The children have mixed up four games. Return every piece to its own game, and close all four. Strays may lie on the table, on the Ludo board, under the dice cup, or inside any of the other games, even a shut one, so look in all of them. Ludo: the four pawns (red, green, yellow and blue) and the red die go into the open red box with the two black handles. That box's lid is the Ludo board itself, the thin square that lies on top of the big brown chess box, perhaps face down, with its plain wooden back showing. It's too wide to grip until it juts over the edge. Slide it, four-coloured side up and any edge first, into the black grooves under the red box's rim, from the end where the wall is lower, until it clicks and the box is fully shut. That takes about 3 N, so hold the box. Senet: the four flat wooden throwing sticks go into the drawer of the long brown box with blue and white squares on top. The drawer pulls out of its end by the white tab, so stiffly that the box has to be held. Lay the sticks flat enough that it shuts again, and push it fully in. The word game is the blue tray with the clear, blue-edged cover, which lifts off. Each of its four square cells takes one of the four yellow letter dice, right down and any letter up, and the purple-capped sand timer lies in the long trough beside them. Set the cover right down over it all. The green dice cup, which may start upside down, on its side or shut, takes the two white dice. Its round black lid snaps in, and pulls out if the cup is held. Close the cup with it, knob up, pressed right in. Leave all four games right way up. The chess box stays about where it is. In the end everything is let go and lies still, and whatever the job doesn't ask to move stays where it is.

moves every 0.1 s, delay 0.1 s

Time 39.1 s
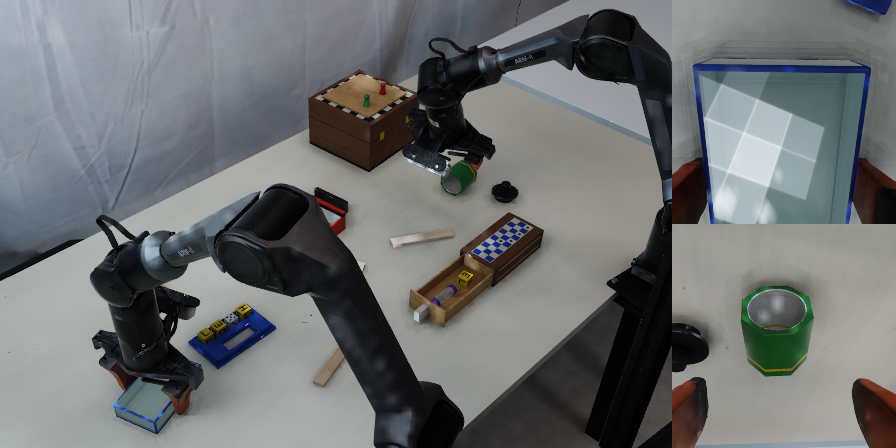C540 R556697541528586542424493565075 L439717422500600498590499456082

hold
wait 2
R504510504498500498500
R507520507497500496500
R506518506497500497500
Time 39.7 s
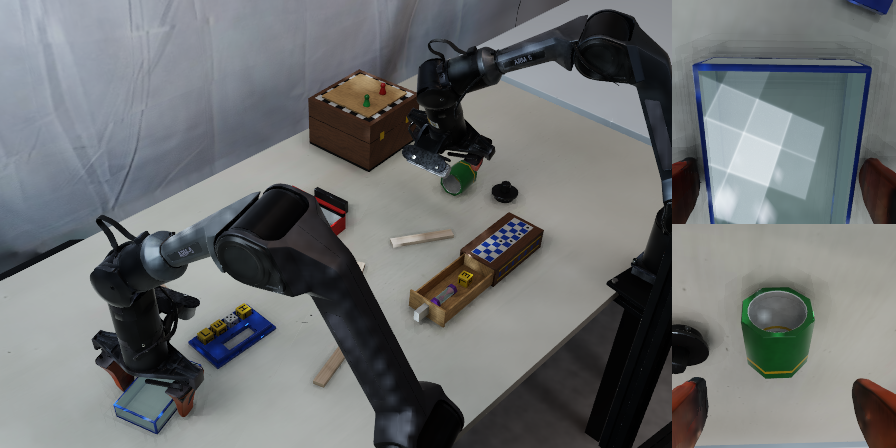C540 R556698541529586542424494565075 L439717422500600498590499456088

R507519507498501497500
R507517508
R507517508498500498500
R507515508
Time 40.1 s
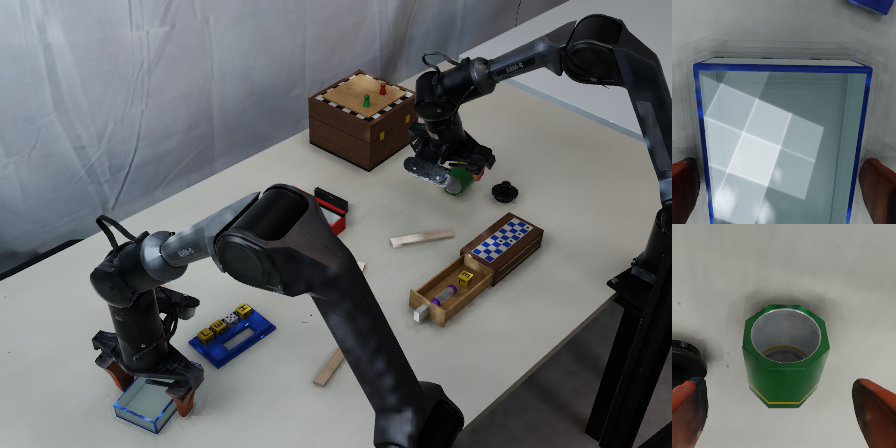C540 R557705542532586539424499564075 L439717422500600498590499457088

R505509507
R504507506
R504506506
R504507506
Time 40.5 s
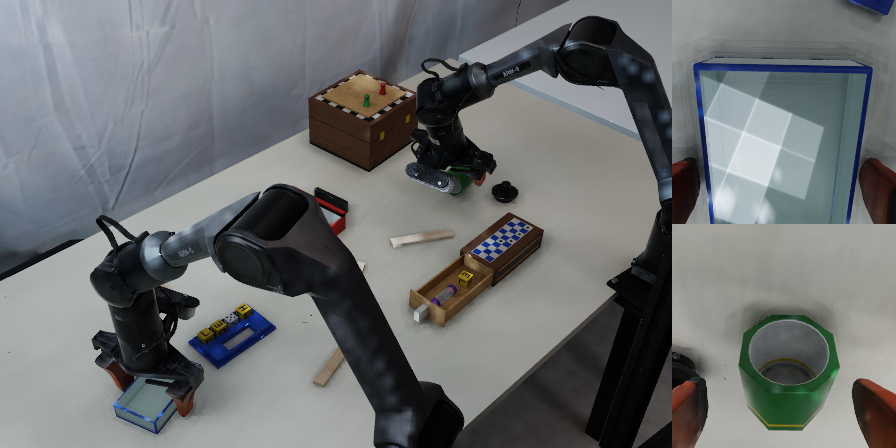C540 R558708544532586539423500564075 L439717422500600498590499457088

R505508506
R504508506
R504508506
R503505505
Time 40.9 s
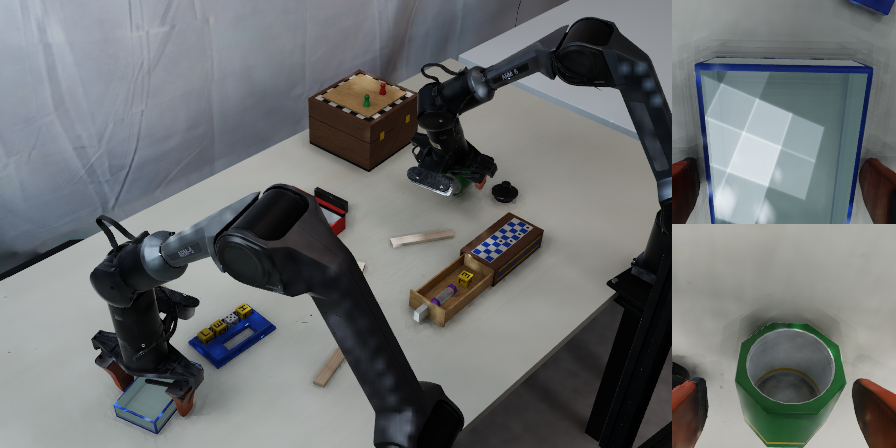C540 R559711545532586539423500564075 L439717422500600498590499457088

R503502504
R503500503
R503500503
R503499503
R502499503
R502499503
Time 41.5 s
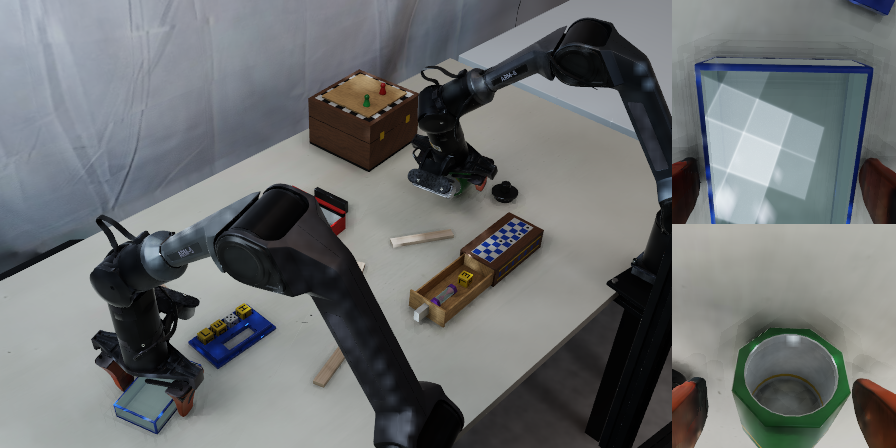C540 R560712545532586538423500564075 L439717422500600498590499457088

R501499502
hold
hold
hold
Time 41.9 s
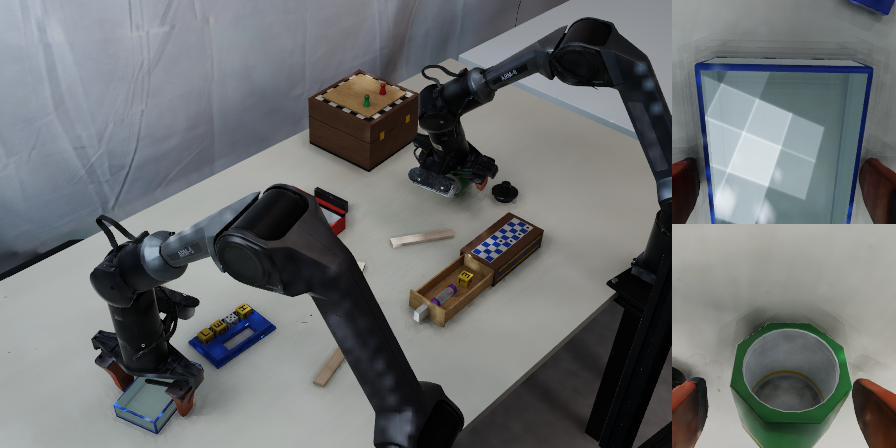C540 R560712546533586538423500564075 L439717422500600498590499457088

hold
R500500500500501500464
R500500500500501500464
R500499500500500500479
R500500500500500500494
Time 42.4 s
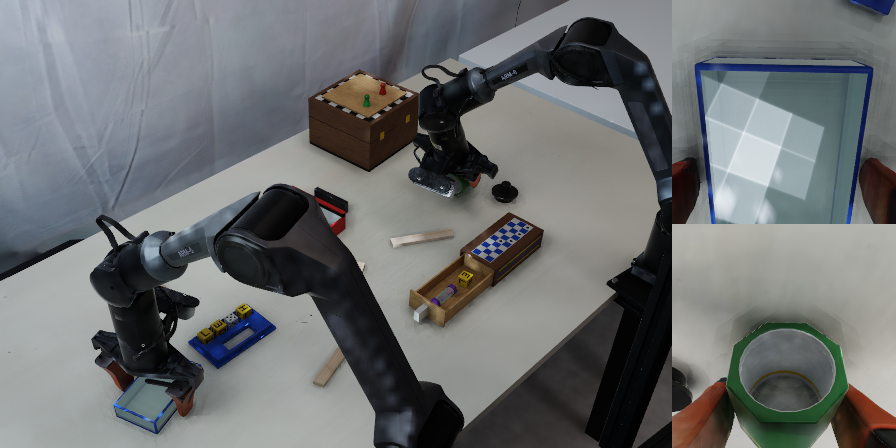C540 R560712546533586538424500565047 L439717422500600498590499457088

R500500500500500500494
R500500500500500500494
R500500500500500500504
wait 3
R498488498501500502500 L501488500
R496477496502500505500 L501475500
R491476493505499512500 L504465505501502499500
R487481488506498517500 L508458509502503498500
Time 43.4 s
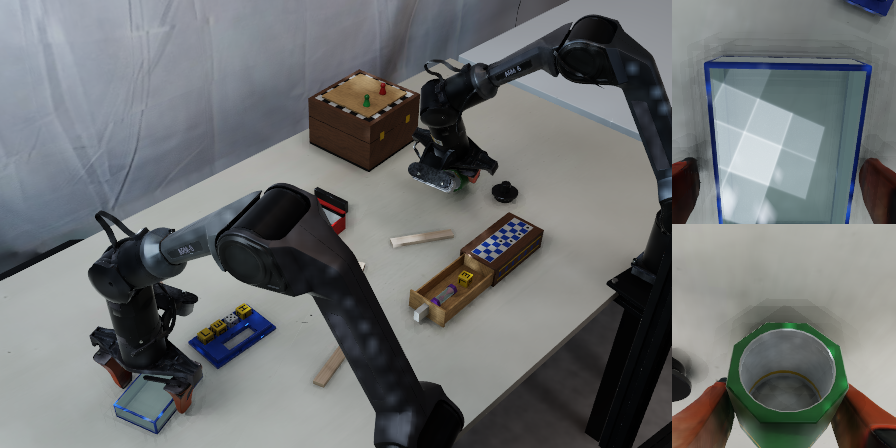C540 R559708546530587540424496565047 L439714422500600498590499457088

R484490487506498520500 L516467520505507496460
R481494488505497521500 L524479531508511494460
R482495490504498518500 L526488535508512493461
R483495490502498518500 L527490538509513492480
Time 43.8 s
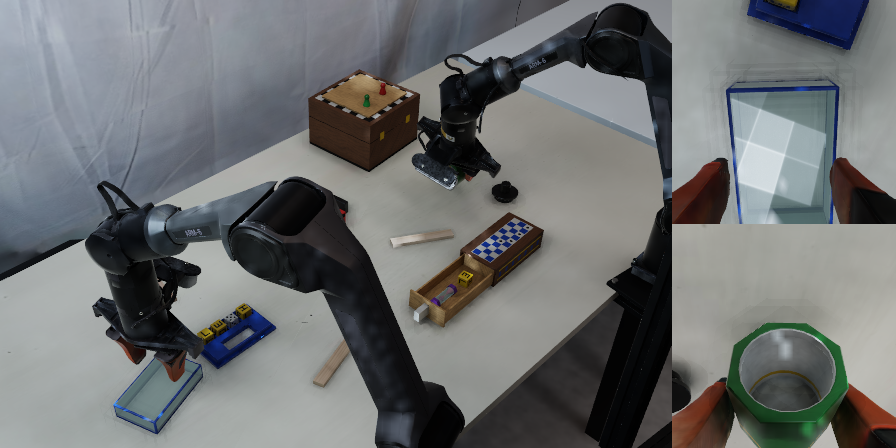C540 R557705543512588545426478564047 L442706428503600502587498451048

R483496489501499519500 L527490539510513492492
R484496489501499518500 L526493535509512492500
R483496489500499519500 L527495536509512492500
R483496489499500519500 L529496538510513491500
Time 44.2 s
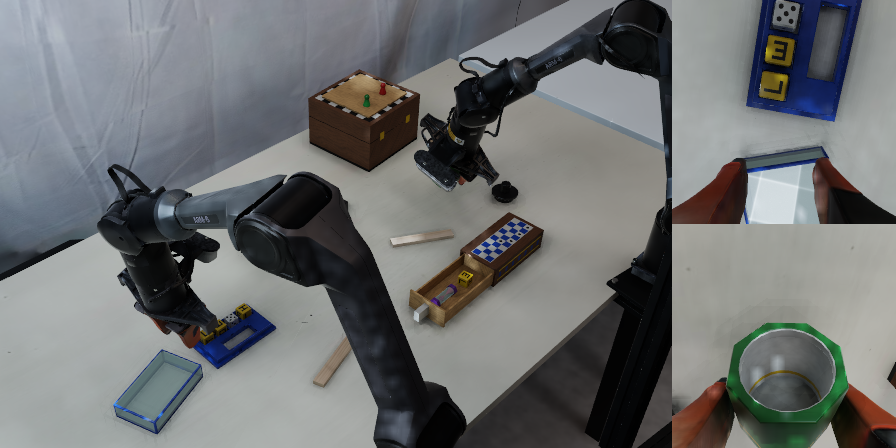C540 R554705540497588547432464564047 L448703439510599511580498440035

R484497490498500517500 L527496534509512492500
R482497489496500520500 L525496532508511492500
R480497487494500522500 L524496529508510493500
R479496486492501524500 L518497520506508494500
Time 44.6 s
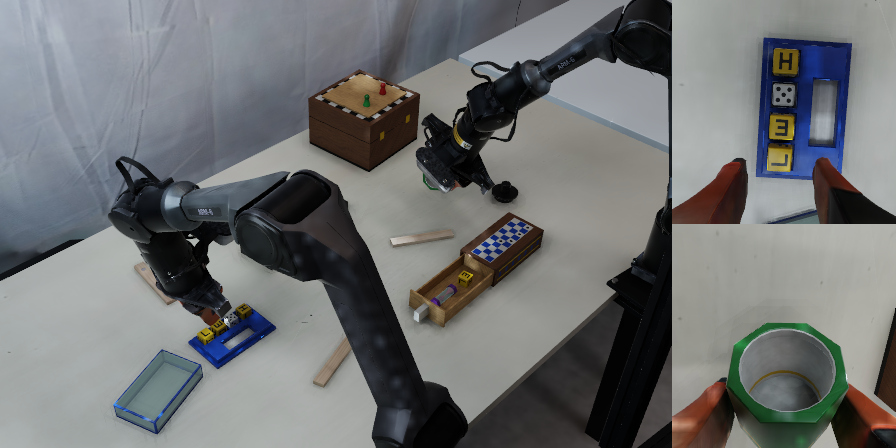C540 R549705537480587545441453565047 L455702449519596519573499432035

R479496486490502525500 L513498511503505496500
R479496486488503524500 L509498505501503497500
R479496486487503524500 L507498503
R479496486486503523500 L507499503
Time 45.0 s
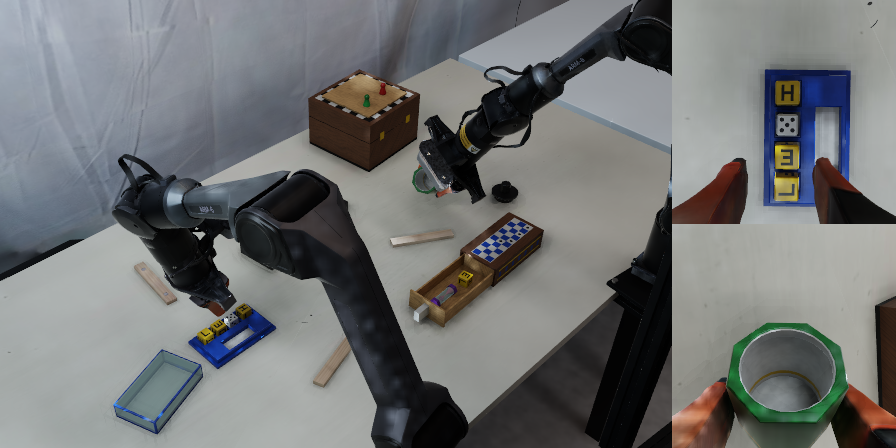C540 R544706533460584537455447572047 L457701452522595521570500429035

R480496485485504523500 L507499502
R480496485483504522500 L506499502
R480498485482504521500 L504499501
R481500485481504519500 L502500501
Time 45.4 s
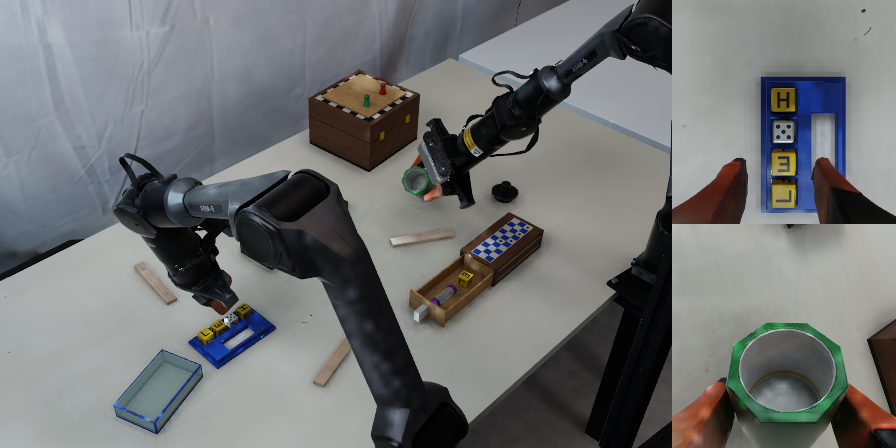C540 R538706529443577527471450582047 L458701453524595521569499428035

R482501484481502518500
R483501485479502517500
R483501485478501516500
R484502484478501515500
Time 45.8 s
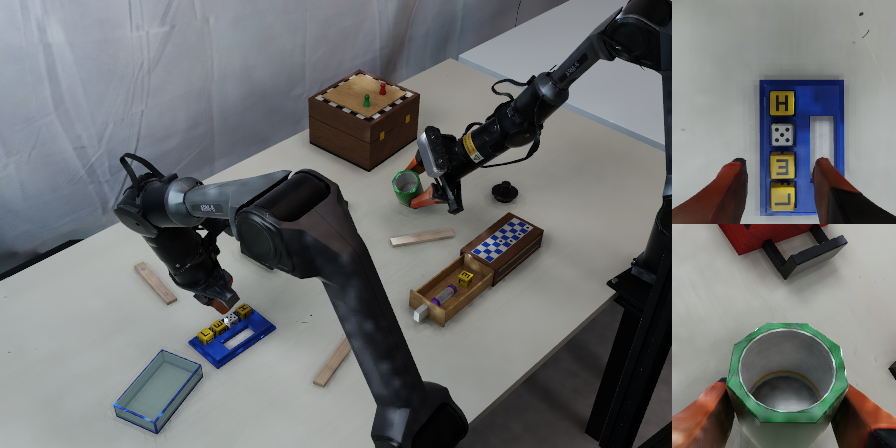C540 R533708525430570514483464592047 L459701453524595521569499427035

R484503484477500514500
R483504485477500514500
R483504488479500514500
R486501491485500511500
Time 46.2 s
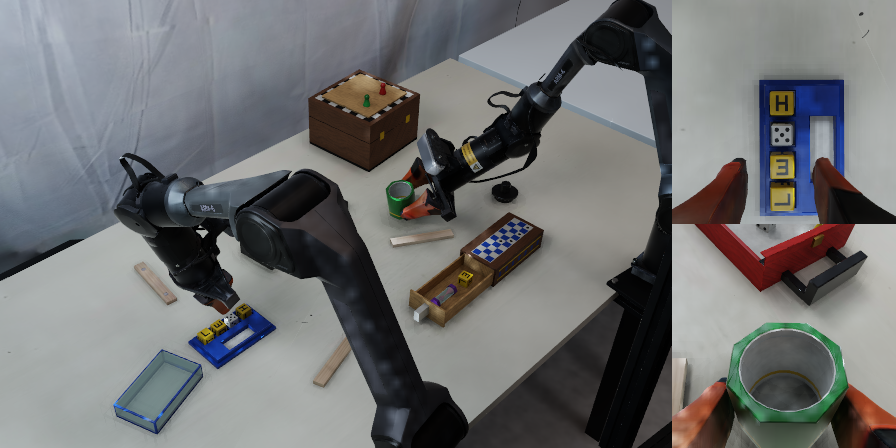C540 R529712520421561499488486598047 L459701453524595521569498427035

R489500495491500509500
R491501498494500506500
R492502499496500506500
R492502500496500505500
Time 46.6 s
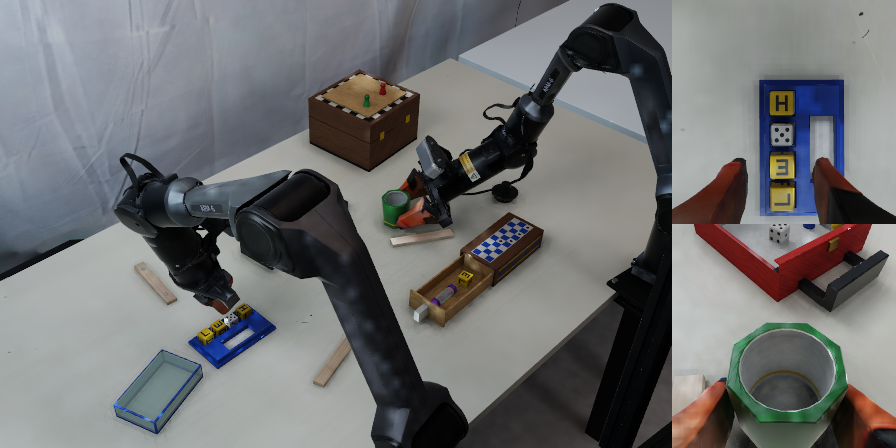C540 R527715517418556492488497599047 L459701453524595521569498427035

R492501501497501505500
R492502501497501505500
R494502501498501504500
R496502501499501503500
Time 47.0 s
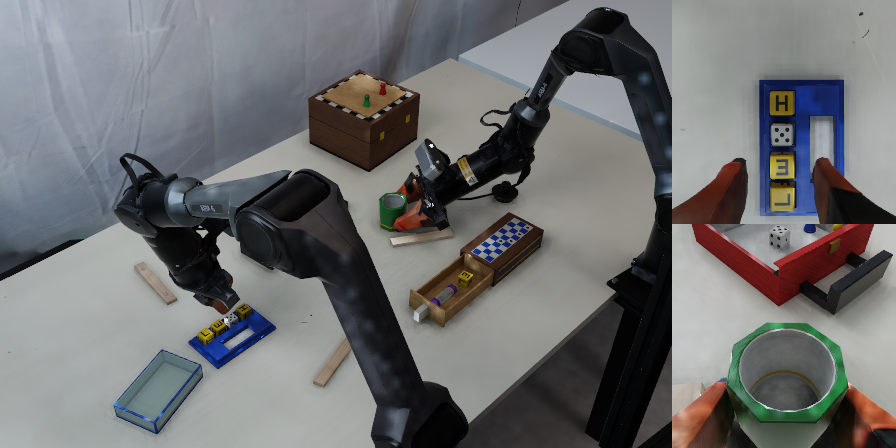C540 R526716517416553491489500599047 L459701453524595521569498427035

R497502501
R498502501
R498502501
R498502501
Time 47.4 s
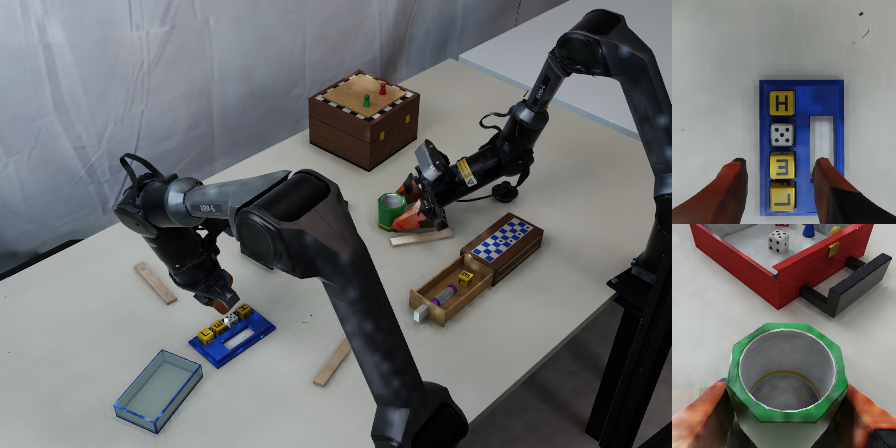C540 R525716517415551490489501599047 L459701453524595521569498427035

R499501501
hold
hold
hold
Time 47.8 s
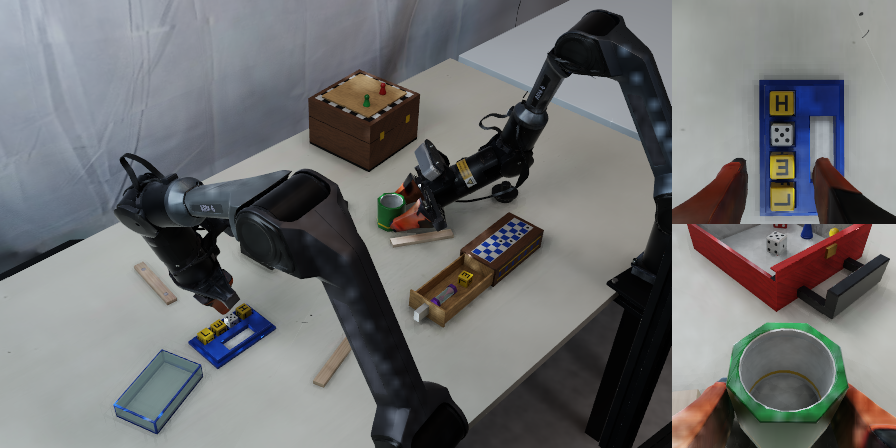C540 R525717517414551491490501599047 L459701453524595521569498427035

R500501500500499499525
R500501499500499499525
R500500499500499500515
R499496499
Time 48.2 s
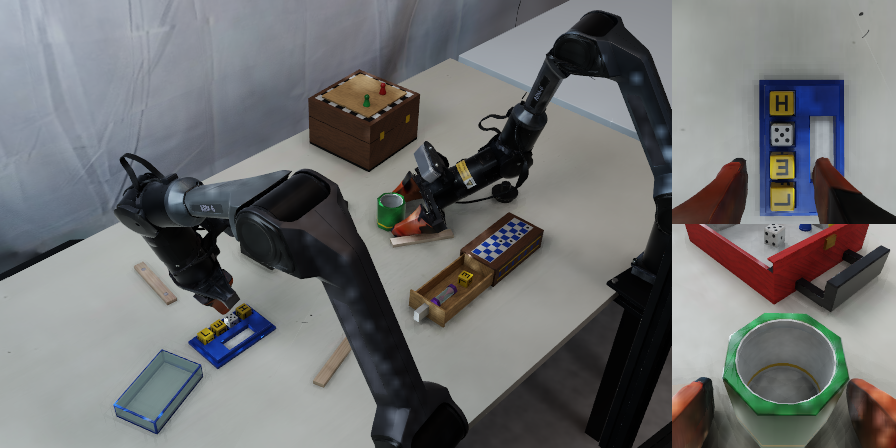C540 R525718518415552491490501600070 L459701453524595521569498427035

R498496499
R498496499
R499496499
R499497499 L503508502500499500500
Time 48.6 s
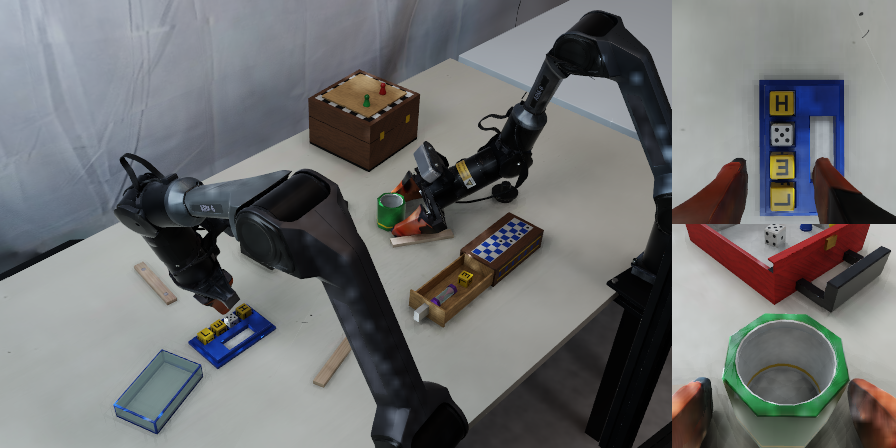C540 R525718518415552491490500599070 L459701453524595521569498427035

R499497499 L506517504
R499498500 L505516503
L505518503500498500500
L504517502
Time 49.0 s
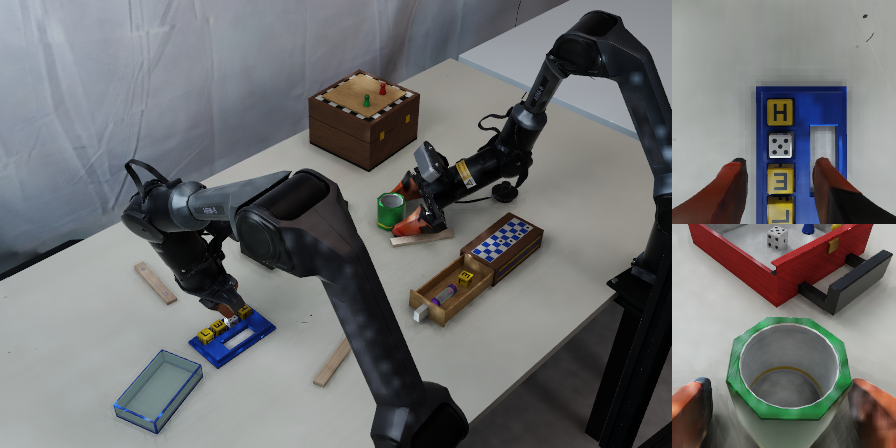C540 R525717517415551490489500599070 L460705454524595521569498428035

L503517503
L503515502
L502513502
L502511501
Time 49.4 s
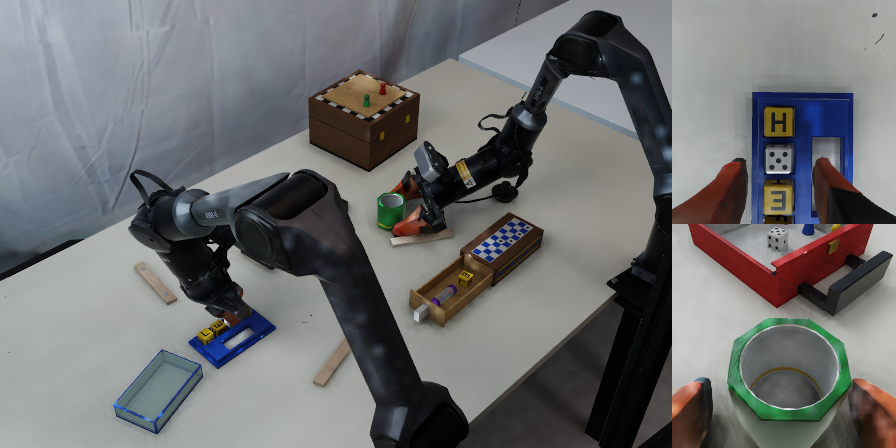C540 R525717517415551490489500599070 L462709455524595521570498428035

L501511501
L501511501
L501511501
L501508500
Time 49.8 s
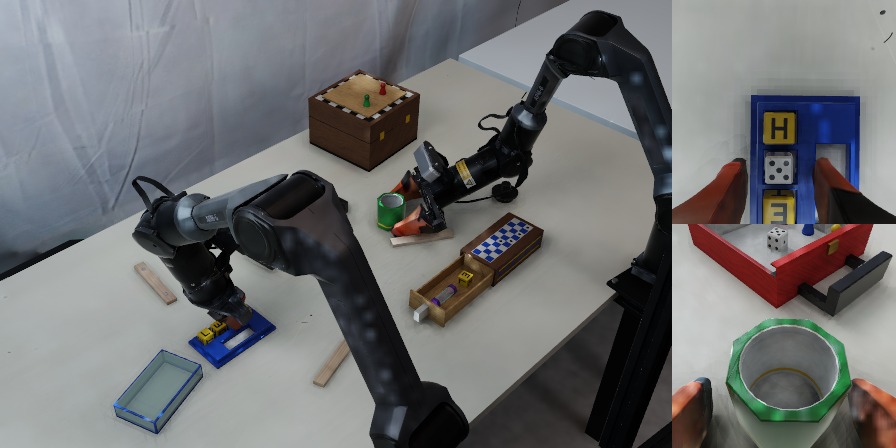C540 R525717517415551490489500599070 L462712455524595521570498428035

L501505500
L501503499
L500503499
L500503499
L500503499
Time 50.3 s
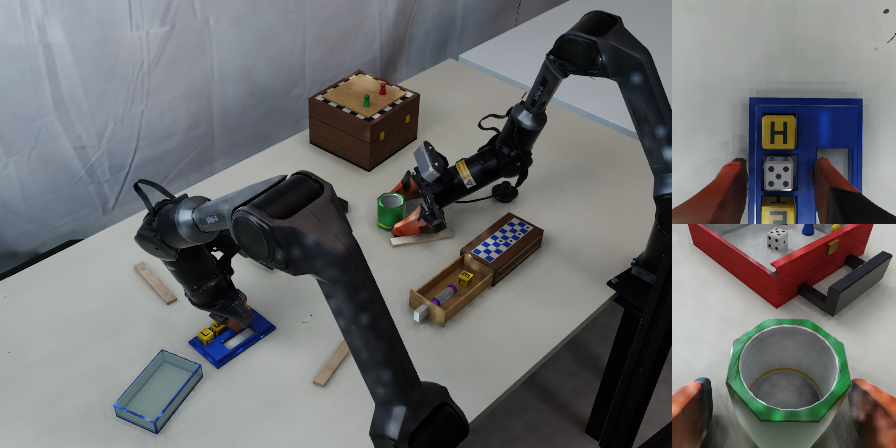C540 R525717517415551490489500599070 L462713456524595521570498428035

L500502499
hold
hold
hold
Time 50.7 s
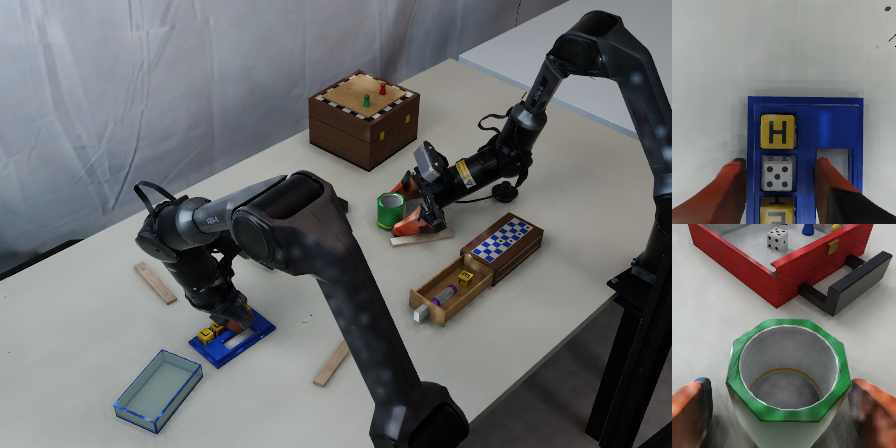C540 R525717517415551490489500599070 L462714455524595521570498429035

hold
L500500500500500500474
L500500500500500500474
L500500500500500500487
L500500500500500500494
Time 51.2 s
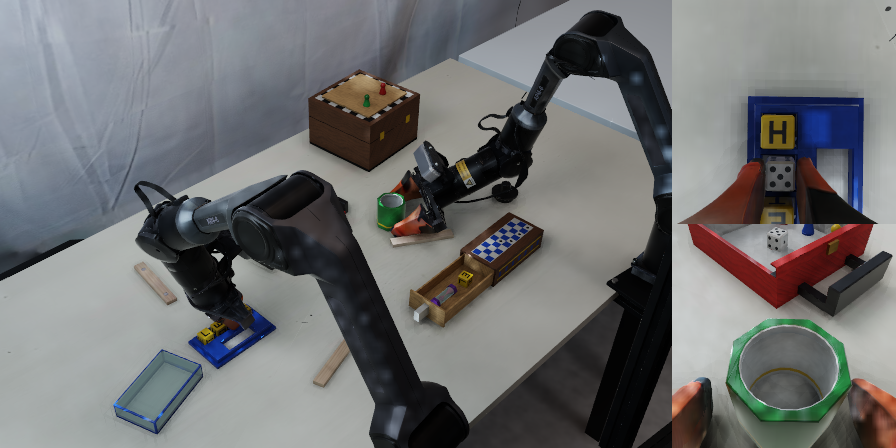C540 R525717517415551490489500599070 L462714455524595521570498429015

L500500500500500500494
L500500500500500500494
R506488500 L501488500
R511477501 L501476501
R516471501 L512473510498498500490
R519473500 L521471520497497501490
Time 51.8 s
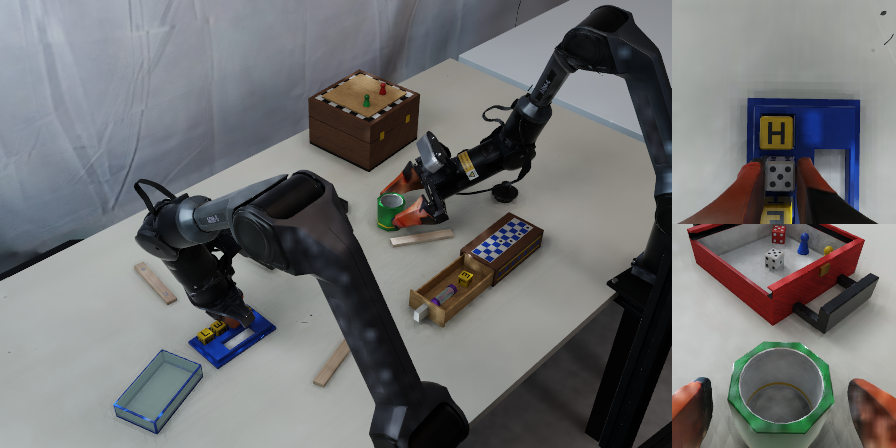C540 R525711518413549491489499599070 L463712456524595521570498429015

R518481499499501496500 L522477521496497501490
R517484499499502496500 L525482524496497501490
R518486500499502497500 L527485525496496501490
R518484502499503497500 L529485528496495501490
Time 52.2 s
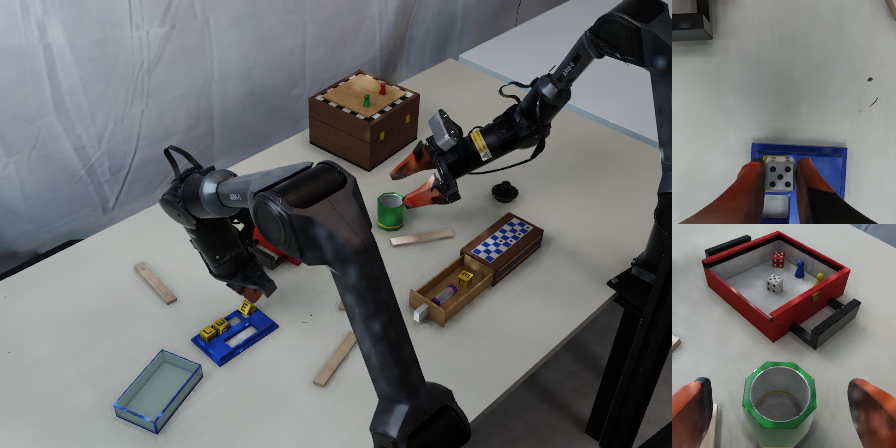C540 R529702518413549491489499599070 L470707462523595519572496431015

R515491502499502497500 L520487520497496501490
R518491505499506499500 L519486520498496502490
R523490510499509500500 L522487522498495502490
R528486514499512501500 L526486527498494503490
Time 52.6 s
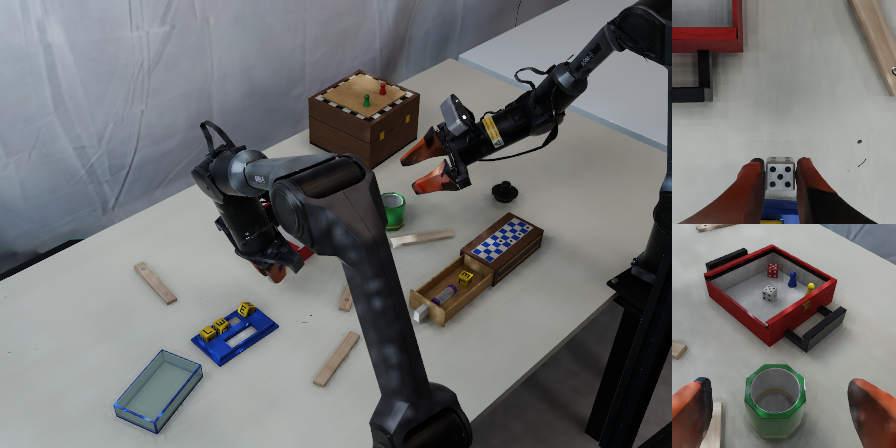C540 R533695519413548493491499600070 L478704470522596516575494434015

R520490511499510501500 L520489521498496502490
R521492512499512501500 L520489521498495502490
R523493514498513502500 L522491522498494502490
R528492517498515502500 L525490526498492502490
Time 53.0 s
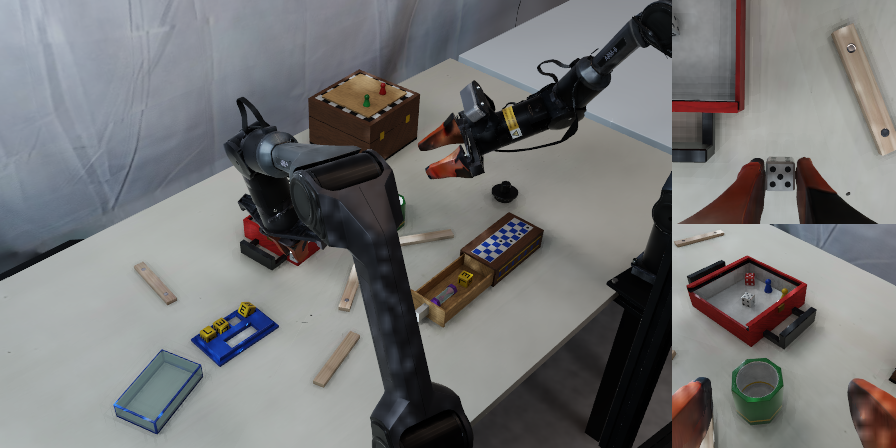C540 R540689523411545503504500600070 L487701480518597516579495438015

R521496513499512501500 L520492519499494501490
R521497512499511501500 L521492520500494501490
R523498513498513501500 L522492522500493502490
R528497516498515502500 L524491527500491502490
